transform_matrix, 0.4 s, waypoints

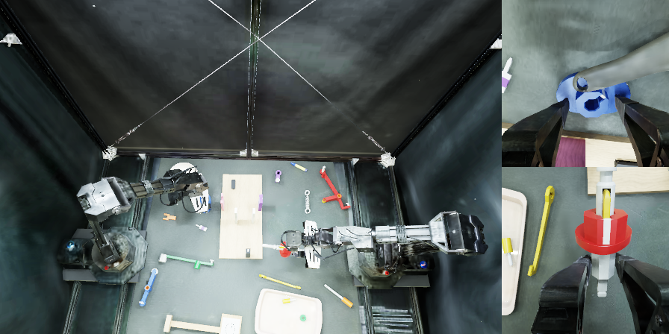R 14 -163 112, -1 49 -87, 100 0 -1, 22. L 212 171 21, 1 0 -100, 97 23 1, 48. Camera -218 11 1249, 43 -1 -90, 2 -100 2
right matrix: 0.006 1.000 -0.009 0.014 0.873 -0.001 0.488 -0.163 0.488 -0.011 -0.873 0.112; gripper: 0.022
left matrix: -0.229 0.973 0.006 0.212 0.973 0.229 0.003 0.171 0.001 0.007 -1.000 0.021; gripper: 0.048

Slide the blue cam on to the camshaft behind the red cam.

right matrix: 0.005 1.000 -0.009 0.014 0.872 0.000 0.489 -0.163 0.489 -0.010 -0.872 0.112; gripper: 0.000
left matrix: -0.229 0.973 0.005 0.212 0.974 0.229 0.005 0.170 0.004 0.006 -1.000 0.023; gripper: 0.006
